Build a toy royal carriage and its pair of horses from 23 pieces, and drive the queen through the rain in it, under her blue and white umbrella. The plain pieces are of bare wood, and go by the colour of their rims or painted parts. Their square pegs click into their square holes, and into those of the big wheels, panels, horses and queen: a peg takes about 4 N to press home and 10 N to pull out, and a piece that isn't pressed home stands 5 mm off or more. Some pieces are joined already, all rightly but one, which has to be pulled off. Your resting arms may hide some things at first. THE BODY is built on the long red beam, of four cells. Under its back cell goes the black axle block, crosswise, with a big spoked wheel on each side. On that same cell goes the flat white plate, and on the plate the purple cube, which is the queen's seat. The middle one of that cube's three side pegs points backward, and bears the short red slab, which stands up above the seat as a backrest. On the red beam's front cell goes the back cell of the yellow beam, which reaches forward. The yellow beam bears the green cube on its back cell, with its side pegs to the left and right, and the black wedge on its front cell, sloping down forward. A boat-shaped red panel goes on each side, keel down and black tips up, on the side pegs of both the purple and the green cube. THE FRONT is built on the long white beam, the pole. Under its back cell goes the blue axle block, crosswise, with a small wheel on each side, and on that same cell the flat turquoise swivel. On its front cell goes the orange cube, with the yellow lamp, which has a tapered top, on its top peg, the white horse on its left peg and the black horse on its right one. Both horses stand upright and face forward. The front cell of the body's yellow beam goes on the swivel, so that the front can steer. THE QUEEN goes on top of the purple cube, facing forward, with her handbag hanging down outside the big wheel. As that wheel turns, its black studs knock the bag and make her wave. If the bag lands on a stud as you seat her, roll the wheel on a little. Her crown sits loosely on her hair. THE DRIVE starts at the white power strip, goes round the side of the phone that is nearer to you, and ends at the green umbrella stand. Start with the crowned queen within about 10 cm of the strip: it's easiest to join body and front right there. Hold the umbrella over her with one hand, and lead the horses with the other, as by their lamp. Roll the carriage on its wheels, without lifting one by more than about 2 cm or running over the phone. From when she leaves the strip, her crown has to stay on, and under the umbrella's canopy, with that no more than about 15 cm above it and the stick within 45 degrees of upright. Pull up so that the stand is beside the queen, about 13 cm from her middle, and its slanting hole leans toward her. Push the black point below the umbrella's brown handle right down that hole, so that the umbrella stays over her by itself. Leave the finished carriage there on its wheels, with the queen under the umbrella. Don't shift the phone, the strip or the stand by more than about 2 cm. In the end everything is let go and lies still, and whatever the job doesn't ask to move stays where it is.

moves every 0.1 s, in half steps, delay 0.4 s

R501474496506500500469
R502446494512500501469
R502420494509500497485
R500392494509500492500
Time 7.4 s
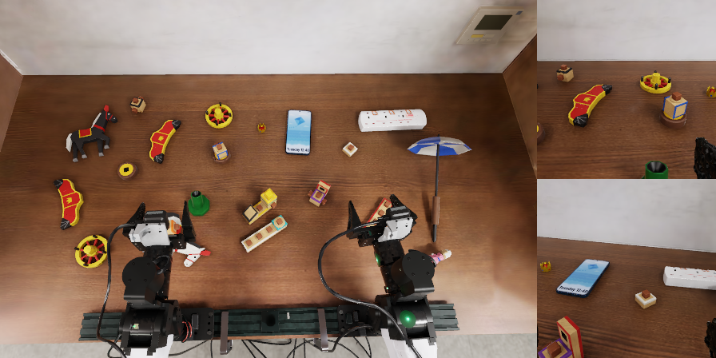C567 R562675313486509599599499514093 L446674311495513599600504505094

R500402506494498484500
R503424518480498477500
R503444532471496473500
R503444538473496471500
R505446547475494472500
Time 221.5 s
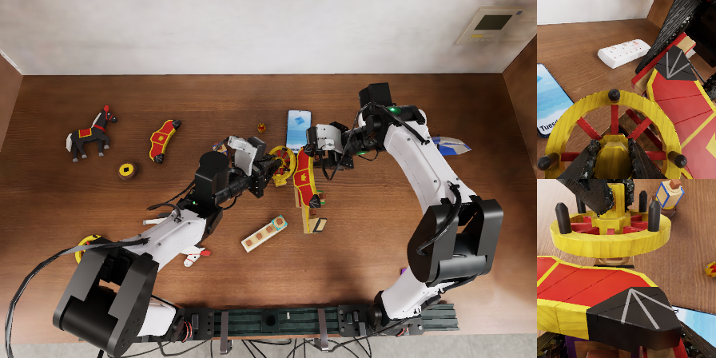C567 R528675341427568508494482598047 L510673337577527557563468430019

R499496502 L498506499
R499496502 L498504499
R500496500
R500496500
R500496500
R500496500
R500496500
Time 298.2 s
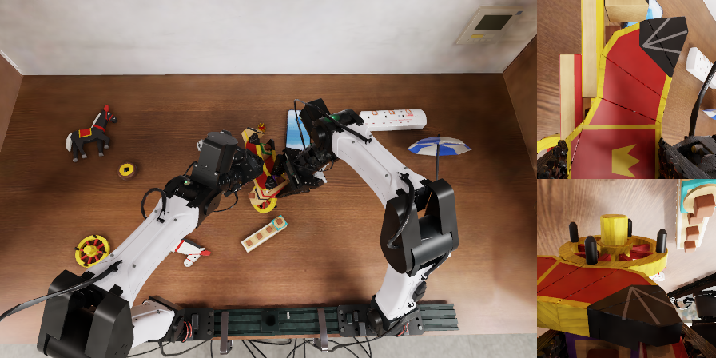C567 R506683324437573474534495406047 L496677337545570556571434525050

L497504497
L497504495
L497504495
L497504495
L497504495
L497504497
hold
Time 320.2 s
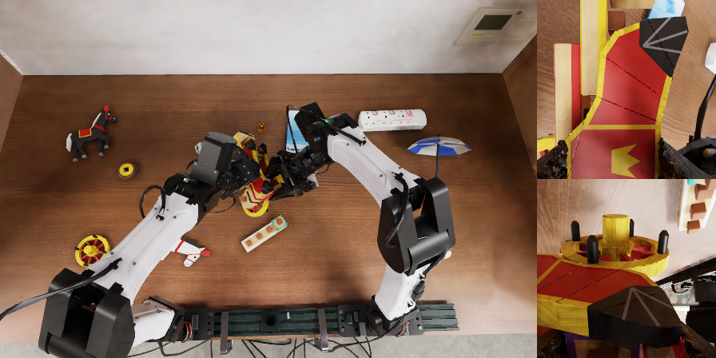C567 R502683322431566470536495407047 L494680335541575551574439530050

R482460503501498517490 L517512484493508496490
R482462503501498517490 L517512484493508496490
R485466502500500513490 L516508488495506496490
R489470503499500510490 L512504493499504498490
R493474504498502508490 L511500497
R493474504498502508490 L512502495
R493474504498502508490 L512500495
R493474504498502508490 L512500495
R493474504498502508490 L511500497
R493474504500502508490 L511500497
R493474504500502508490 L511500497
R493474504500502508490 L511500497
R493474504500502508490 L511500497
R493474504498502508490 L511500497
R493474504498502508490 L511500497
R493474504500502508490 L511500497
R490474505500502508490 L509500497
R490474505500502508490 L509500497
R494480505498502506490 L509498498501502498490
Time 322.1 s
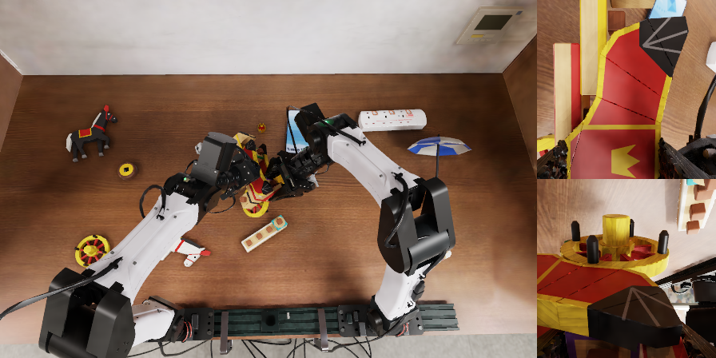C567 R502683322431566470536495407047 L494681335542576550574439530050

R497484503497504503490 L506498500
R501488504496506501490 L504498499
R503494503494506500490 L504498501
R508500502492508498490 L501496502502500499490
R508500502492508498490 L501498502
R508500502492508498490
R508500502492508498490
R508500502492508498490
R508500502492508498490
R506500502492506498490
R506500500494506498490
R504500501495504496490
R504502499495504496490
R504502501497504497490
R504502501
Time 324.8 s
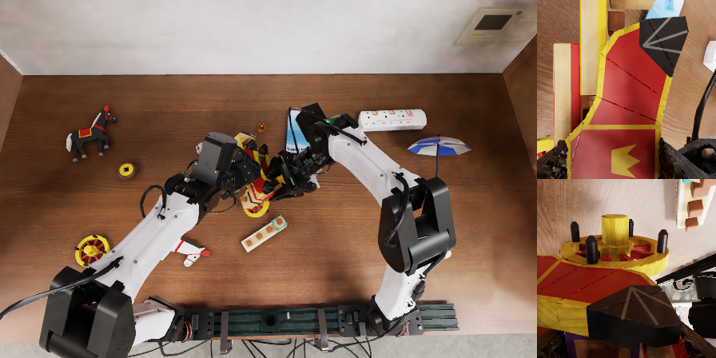C567 R503683322430565469534492406047 L494681335543575550573438530050

R461442499508490536490 L519536458478514498490
R461442499511490534490 L520534460478512498490
R463442499511490534490 L520534460480512496490
R463442499511490533490 L522534461480512496490
R464442502511490533490 L522534461480512496490
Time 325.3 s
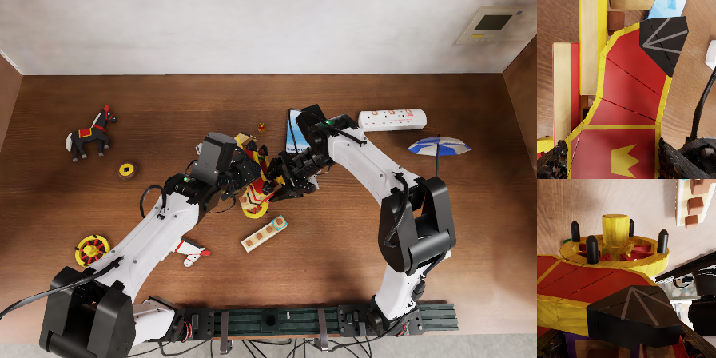C567 R502683322429564469534492406047 L494681335543575550573439530050

R470450502509492526490 L520528468484510497490
R474456503508492521490 L516522475488510499490
R476462503509494519490 L514520479490508499490
R478464504509494519490 L514520479490508499490
R482468503506494514490 L511516483492506500490
R484474504507496512490 L510512488494504498490
R488478505506496508490 L509508492496504499490
R493482504505498506490 L507504496498502499490
R492482506505498506490 L507506496
R492482506505498506490 L507506496
R492482506505498506490 L508506494
R492482506505498506490 L507506496
R490482505505498506490 L508506494
R492482506505498506490 L507506496
R492482506505498506490 L507506496
R492482506505498506490 L508506494
R492482506505498506490 L507506496
R492482506505498506490 L507506496
R490484505505498506490 L506506493
R491484503504498507490 L506506493
R491486503504498507490 L506508493
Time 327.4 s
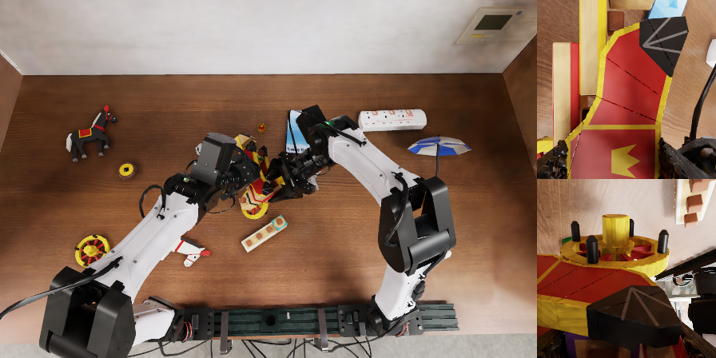C567 R502683321429563469534491406047 L494681334543576549573439531050

R491486503504498507490 L506508493
R491486503504498507490 L506508493
R491486503504496507490 L506508493
R491486503504498507490 L506508493
R491486503504498507490 L506508493
R491486503504498507490 L506508493
R491486502504498507490 L506508493
R491486502504498507490 L506508493
R489486501503498509490 L505510491496504501490
R488484499501498511490 L503512488494504500490
R482476499504496516490 L508516481490504499490
R476470497504496522490 L509522476486506498490
R473462498505494526490 L511528470484508499490
R470458497506494529490 L515534463479510500490
R468454495505492531490 L519540458477512500490
R464448494507490533490 L520544452473514498490
R466450494507490533490 L522546452473514498490
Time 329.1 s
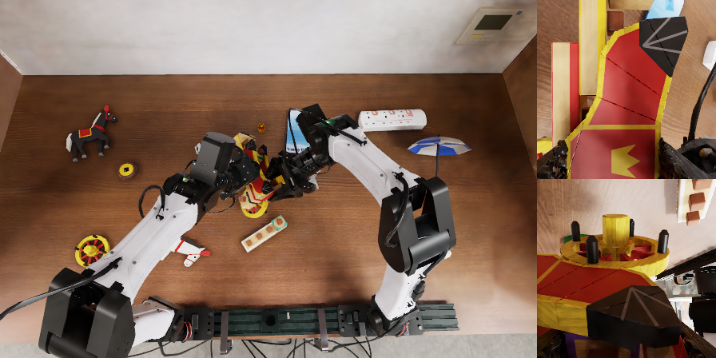C567 R502682322428562469534492406047 L494680335543575550572438530050

R466450494507490531490 L522546452473514498490
R468452495507492531490 L524546453473514498490
R468452495507492531490 L524546453473514498490
R474460495507492525490 L522542461478512498490
R478468496504494520490 L520536466482510497490
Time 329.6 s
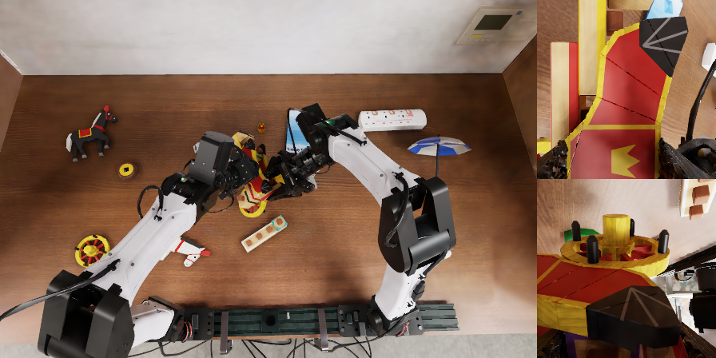C567 R501682322427561469534493406047 L493680335543575551572438530050

R483474495504494516490 L519534472484510497490
R482474497504494516490 L519534470484510499490
R487478496504496514490 L516532473486508498490
R490484497503496509490 L514528479488508499490
R493490496502498507490 L513524483490506499490
R497494497501498502490 L512520487492504500490
R497494497 L512520487492506500490
R497494497 L512520487492506500490
R497494497 L512520487492506500490
R497494497 L512520487492506500490
R497494497 L512520487492506500490
R497494497 L512520487492504500490
R497494497 L512520487492504500490
R497494497 L512520487492506500490
R497494497 L512520487492506500490
R497494497 L512520487492506500490
R497494497 L512520487492506500490
R497494497 L512520487492506500490
R497494497 L512520487492506500490
R497496497 L509516490494504500490
R497500497500498500490 L505512491496502501490
R497504495501498498490 L502508494498500501490
R497506495499500496490 L499504496499500504490
R497508495500498494490 L499506496
R496510493500498492490 L500508494498500506490
R496510493500498492490 L498508491498500506490
R495512490501498490490 L498510491498500508490
R495512490501498490490 L498510491498500508490
R496512493500498492490 L500508494498500506490
R498510493500498492490 L502506494
R498510493500498492490 L502506494
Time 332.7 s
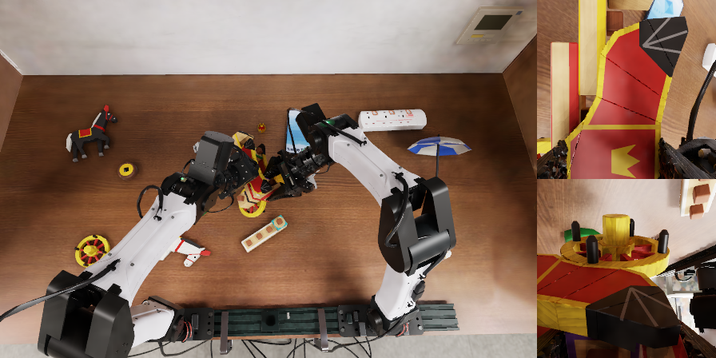C567 R501682322427561469534493406047 L493680335542575551572438531050

R498510493500498494490 L502506494
R496510493500498494490 L502506494
R498510493500498494490 L502506494
R498510493500498494490 L502506494
R496510493500498494490 L502506494
R498510493500498494490 L502506494
R498510493500498494490 L502506494
R496510493500498494490 L502506494
R496510493500498494490 L502506494
R493496496501498502490 L503508490495502503490
R488484499501498511490 L503512488494504500490
R482476499502496515490 L507516483490504499490
R476468497504494522490 L509522476487506500490
R472464496505494524490 L511528470484508499490
R470458497506492529490 L513534464481510501490
R468452495507492531490 L516540459477512500490
R464448494509490534490 L520544454475514499490
R466448494507490533490 L520544454475512499490
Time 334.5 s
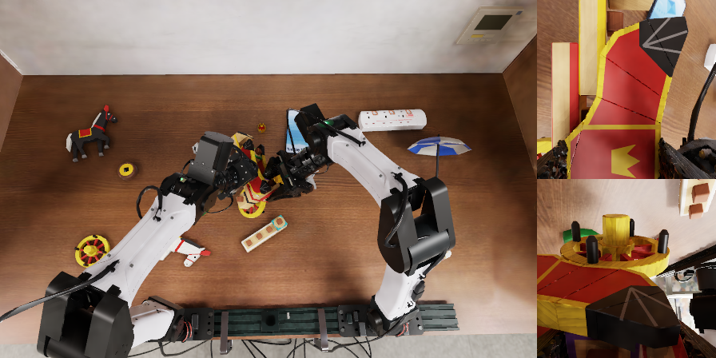C567 R501682322427561469534492406047 L492680335542575551573439531050

R467448492507490533490 L522546454473514498490
R468450495507490531490 L522546454473514498490
R468450495507490531490 L524546455473514498490
R474460495505492524490 L521542463478512498490
R478466496504494520490 L519536470482510499490
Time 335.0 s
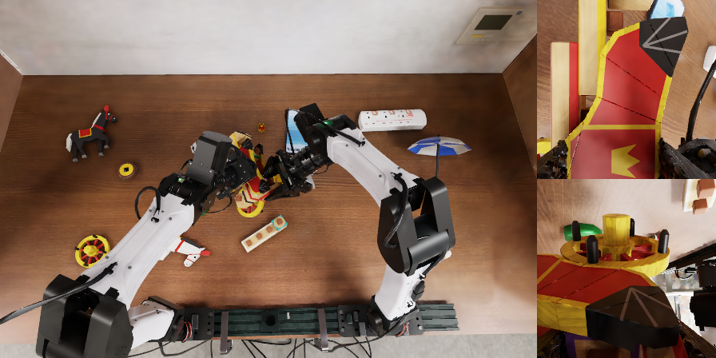C567 R500681322426560469534493406047 L492679335541575551573439531050

R482472497503494518490 L518532474484508497490
R482472497503494518490 L518532474484508497490
R486478498502496513490 L515530477486508498490
R490482497503496511490 L514526481488506499490
R492488498502498507490 L513524485490506499490
R497492497501498504490 L512520489492504500490
R497492497 L512520489492504500490
R496492499 L512520489492504500490
R496492499 L512520489492504500490
R496492499 L512520489492504500490
R496492499 L512520489492504500490
R497492497 L512520489492504500490
R496492499 L512520489492504500490
R496492499 L512520489492504500490
R496492499 L512520489492504500490
R496492499 L512520489492504500490
R496492499 L512520489492504500490
R496492499 L512520489492504500490
R496492499 L512520489492504500490
R496494499501498502490 L509516492494504500533
R498498499 L506510495496502499533
R500502500500500500490 L501506498498500501526
R503502505 L486516498496496507500
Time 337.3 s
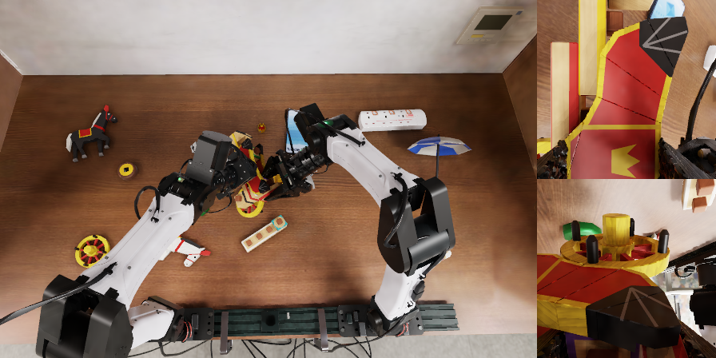C567 R500681322426560468534493406047 L492679335541575551573439531050

R503502505 L485518500496496507500
R503502505 L486518498496496507500
R505502506 L486518498494496507500
R503504505 L486518498494496507500
R503504505 L486518498496496507500
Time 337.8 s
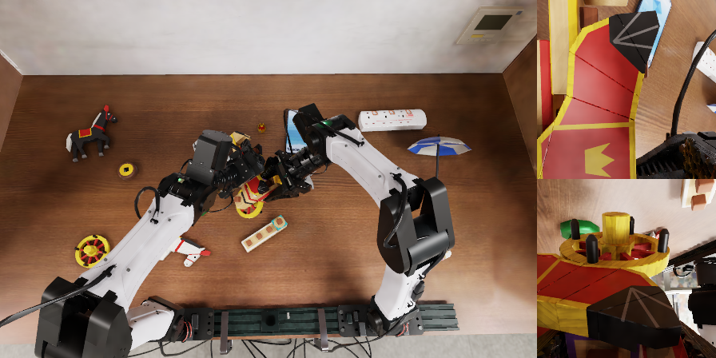C567 R499681321426559468535493407047 L494676335545573552571436528081

R505504506 L486518498496496507500
R503504505 L486518498494496507500
R503504505 L486518498494496507500
R505504506 L486518498494496507500
R503504503 L486518498494496507500
R505504506 L486518498494496507500
R505504506 L485518500496496507500
R505504506 L487516500496496505500
R505504506 L487516500496496505500
R505504506 L487516500496496505500
R503504505 L487516500496496505500
R503504503 L487516500496496505500
R503504503 L487516500496496507500
R503504503 L487516500496496507500
R503504503 L487516500496496505500
R503504503 L487516500496496505500
R503504503 L487516500496496505500
R503504503 L477496487498496506500
R503504503 L466476473499494504500
R502504501 L440468476497486503500
R506512502500502492490 L424462490499480504500
R516530503500504479490 L430458502504480501500
R524540503500506473490 L420462516503472503500
R532546512501510469490 L400470529502462507500
R537550515499512466490 L392474535503458511500
R549552531507516462490 L370484539501448517500
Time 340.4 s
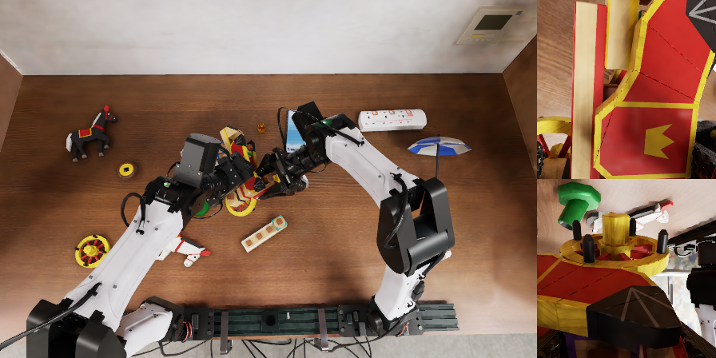C567 R496675320420549465539498408047 L487675329542577547571439536082

R561552547514520460490 L346492542499438525500
R566554546512520460490 L354496542502440530500
R573558549513524456490 L350504541501438534500
R576560547509524455490 L356510541501440538500
R584556562516528455490 L330518537496430541500
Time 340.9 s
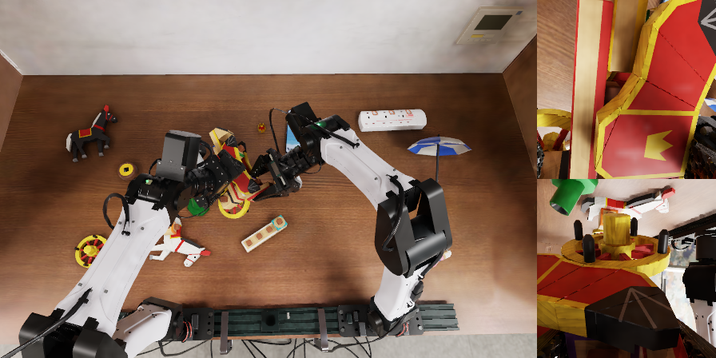C567 R492674319419547464542503409047 L483672327549576543564436543083

R574552559524524455490 L363506526496444528500
R556550544523518457490 L399500516495460517500
R555544546525518457490 L402496513496460513500
R561542554528522456490 L402490513497460510500
R562546552523522457490 L413484514500464508500
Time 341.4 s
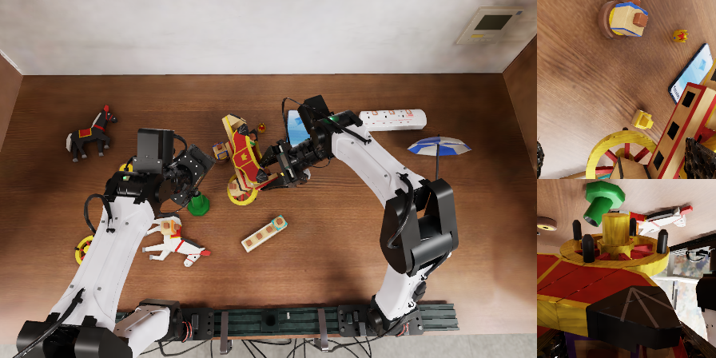C567 R498674327418551474535509407047 L464675331529583548555444562083

R565542555526524455490 L411484511500464508500
R568540560528526456490 L405486505497462510500
R565540557525526457490 L413484506499466510500
R570536558523528457490 L412486503499464510500
R574534561526530455490 L405486497497462510500
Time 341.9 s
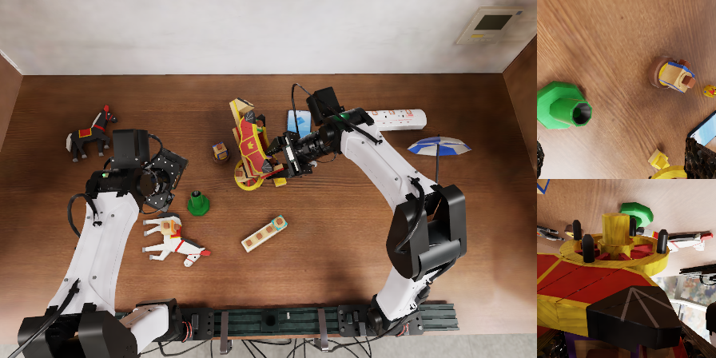C567 R501672333419557486532523408047 L448680329516588544541454579083

R570536558523530457490 L415484498497466510500
R572530559523532459490 L412486493497464510500
R574528559521532458490 L408488487497462510500
R570534552516532459490 L415488490497466510500
R569534550514532460490 L415490485495464509500
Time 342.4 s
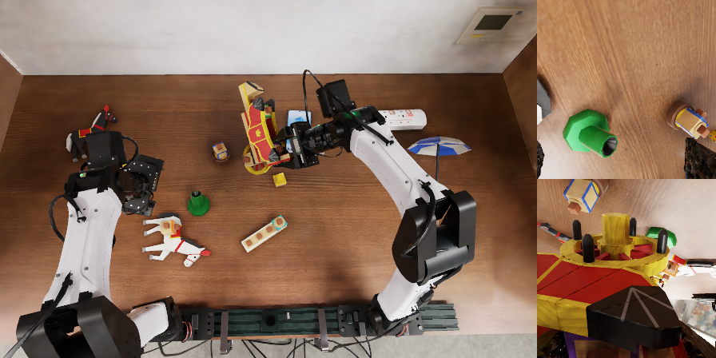C567 R506670341421562501528537412047 L434682326508592539523461589083

R566532546513532462490 L410490480495462509500
R562532543509530463490 L418488482497466512500
R558536536506530466490 L418490476495466511500
R554540530501528467490 L413492468491462508500
R550542527501528467490 L421490472493466508500
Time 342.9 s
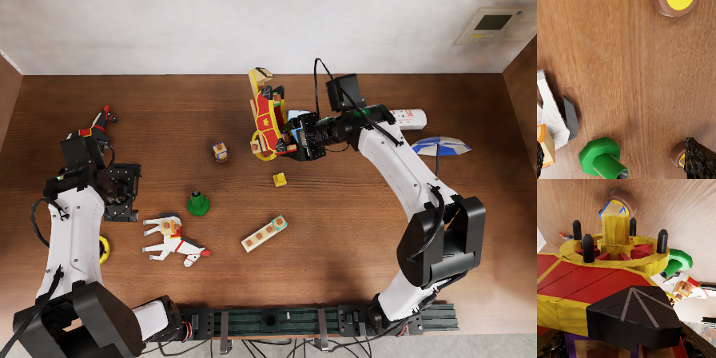C567 R510668347424564512526547415047 L421685321502595532503468595083

R551542525499528466490 L421492470493466510500
R551542525499528466490 L418494461493464510500
R551542525499528466490 L424494467493468510500
R551542525499528468490 L426498460491466510500
R549542525499526468490 L424500453489464507500
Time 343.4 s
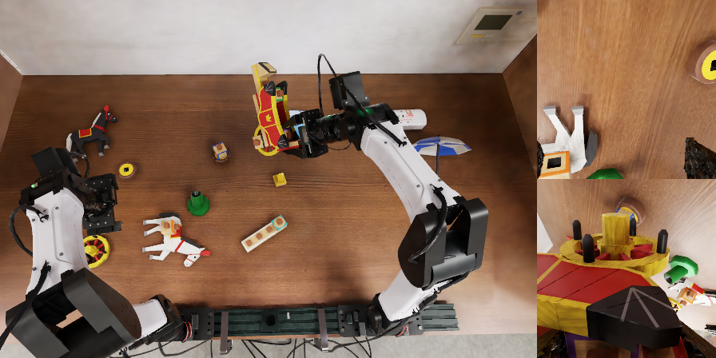C567 R511667349425564515525549417047 L410688314498597525482475595083

R550542523499526468490 L430496456491468510500
R549542525499526468490 L432500455491468510500
R549542525499528468490 L436502454491468510500
R549542525499528468490 L438506450489468507500
R551542524499528468490 L453502463491478508500
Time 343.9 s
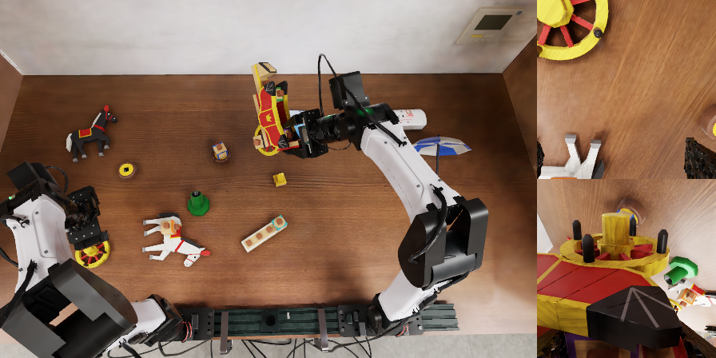C567 R511667349425564516525549417047 L400692305497598517461483591083

R550542523499528468490 L461506470491482508500
R549542525499528468490 L465510471491484508500
R549542525499528468490 L467514469491484508500
R551542524499528468490 L470516468491486508500
R551542524499528468490 L472512475493488508500
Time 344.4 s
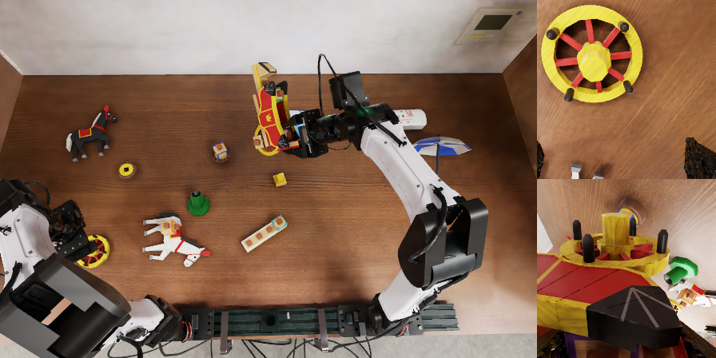C567 R511667349425564516525550417047 L393695297496599512446488584083

R550542523499528468490 L475512480493492508500
R549544525499528468490 L475514484493494510500
R549544525499528468490 L477516485495494511500
R550544523497528468490 L479516486495494509500
R550544523497528468490 L479510486493494508500
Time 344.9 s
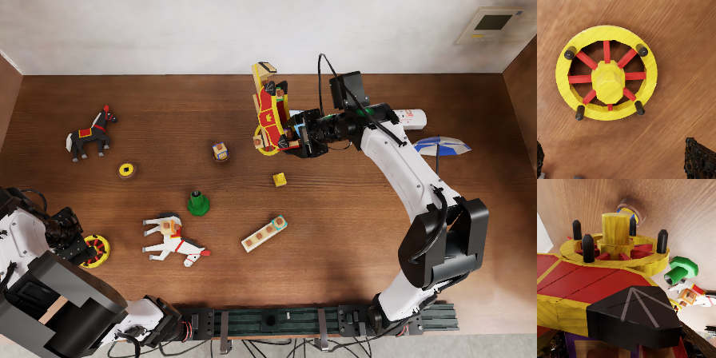C567 R511667349425564516525550417047 L391698294497599510441490580083

R550544523497528468490 L479504487493496508500
R550544523497528468490 L477500487495496509500
R550544523497528468490 L476498489495496511500
R550544523497528468490 L476498489495496511500
R550542523499526468490 L478498489495496511500
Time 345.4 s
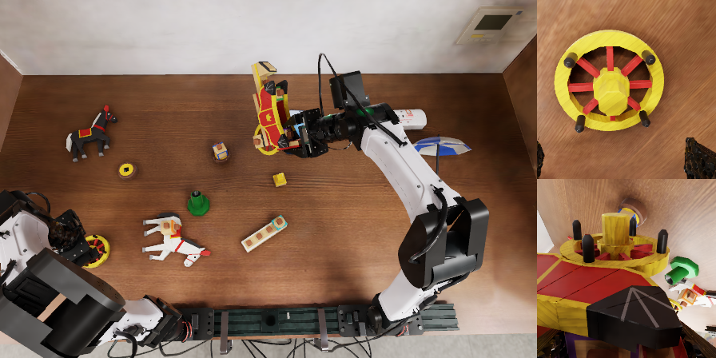C567 R511666349425564516525550417047 L391701293497600509440491580083

R546540522498524470490 L478498489495496509500
R540536518499520475490 L478498489495496509500
R535534517500518477490 L478498489495496509500
R533532516502516478490 L478496489497496510500
R533532516502516478490 L478496489497496510500
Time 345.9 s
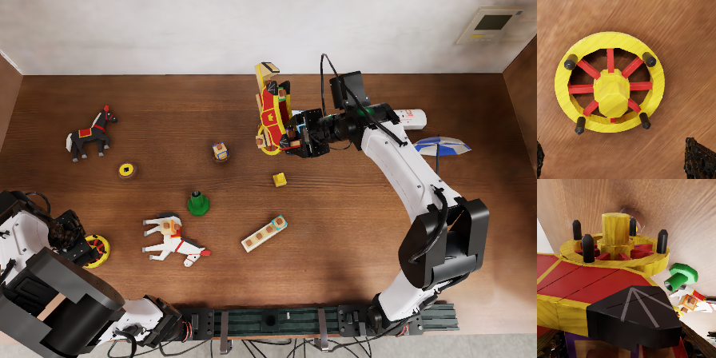C567 R513668350428567518524548416047 L391701293497600509440491580083

R533532516500516477490 L482496490495496509500
R533534516500516477490 L484496491495498509500
R533534516500516477490 L484498491496498507500
R533534516500516477490 L485496494498498508500
R533534516502516478490 L485496494498498508500
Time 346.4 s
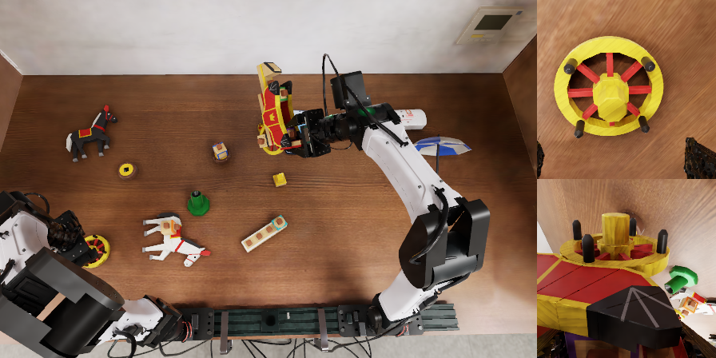C567 R513668350428567519523548415047 L390701293496600508440491579083

R533534516500516477490 L485496494498498508500
R533534516500516477490 L487496494498498508500
R533534516500516477490 L485496494498498508500
R533534516500516477490 L485496494498498508500
R533534516502516478490 L487496494498498508500
R533534516502516478490 L487496494498498508500
R531532515502514478490 L487496494498498508500
R530532513502514480490 L485496494498498508500
R530532513502512480490 L486496492498498508500
R528530512502512480490 L490496493
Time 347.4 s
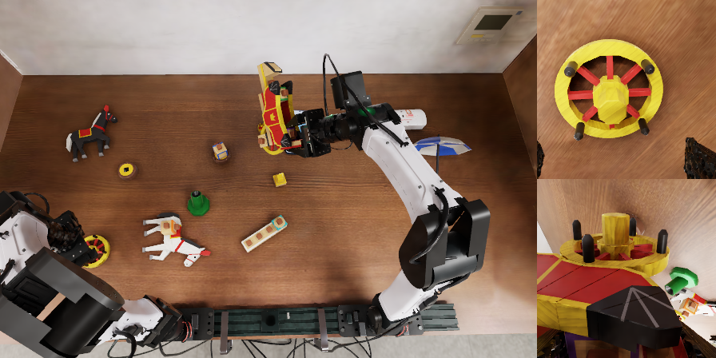C567 R513668350429568519522548415047 L390701293495600508440491579083

R528530512502512480490 L492496493
R528530512502512480490 L489496495
R528530512502512480490 L489494495
R528530512502512480490 L491494495
R526528512501512482490 L489494495
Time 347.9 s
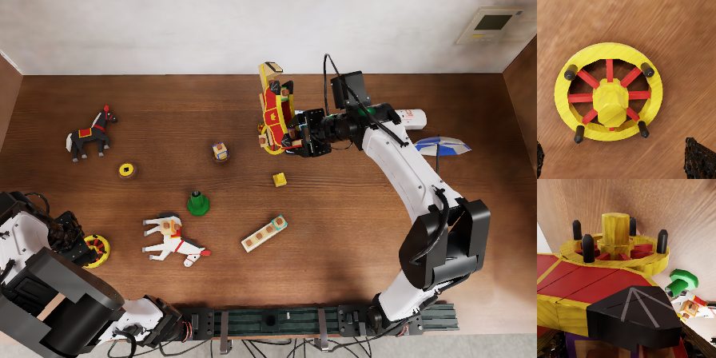C567 R514668350430568520522548415047 L389702292494600507440491579083

R522524509500510485490 L491494495
R517518507501508488490 L491494495
R514514508501506490490 L491494495
R512512508500506492490 L491494495
R512510508502506492490 L491494495
R512510508500506492490 L490494497
